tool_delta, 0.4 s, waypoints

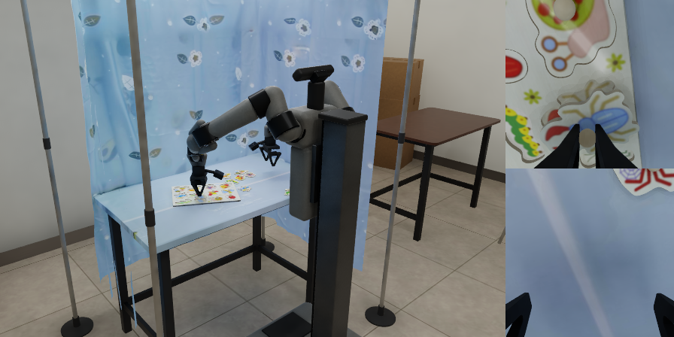R 87 739 2133, 0 100 0, -36 0 93, 88. L -236 782 1821, 0 100 -1, -2 -1 -100, 11. Camera 820, 0 34 94, 100 0 0

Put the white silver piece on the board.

R501498502499500500502 L500498504501500500493
